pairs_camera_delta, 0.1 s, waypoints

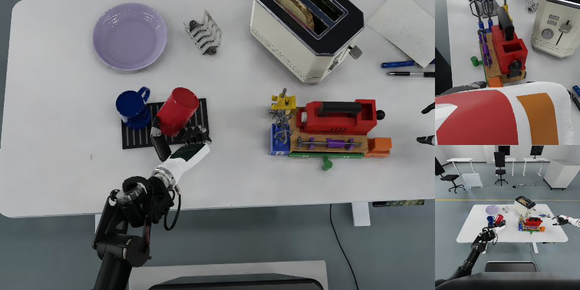R 442 -44 955, -77 -6 63, 28 -92 25, 56, tips -52 96 198, -57 169 213, -55 106 159, -75 108 152, -96 111 146. L -103 -58 1030, -39 -76 51, 80 -2 59, 69, tips 33 93 188, 36 191 197, 42 129 142, 58 138 132, 77 146 123. Camera 1075, 0 -26 -97

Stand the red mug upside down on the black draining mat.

R: position x=+0 y=+0 z=+1 rotation rx=+0.2 ry=-0.2 rz=-0.6 grip=+4 thumb thumb_x=+0 thumb_y=+1 thumb_z=+0 index index_x=+0 index_y=-1 index_z=+0 | L: position x=-3 y=-1 z=+5 rotation rx=-1.6 ry=+8.1 rz=-3.2 grip=-8 thumb thumb_x=+0 thumb_y=+0 thumb_z=+0 index index_x=+0 index_y=+0 index_z=+0 ring ring_x=+0 ring_y=+0 ring_z=+0
